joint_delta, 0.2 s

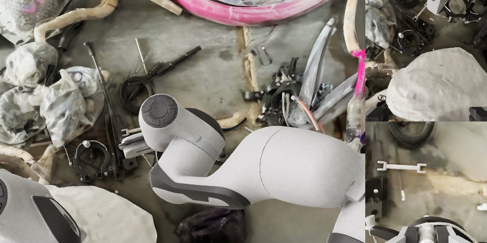R joints 27 30 6 -116 -3 145 85, 504 98 105, -1 1 -100, -10 -100 -1, 16. L joints 27 -15 -9 -140 -3 125 125, 430 367 313, 0 0 -100, -86 -50 0, 77. Camera 284 145 1176, 23 -10 -97, -40 -92 0

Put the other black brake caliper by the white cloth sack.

R553504490488487515581484 L500500500500500500500501
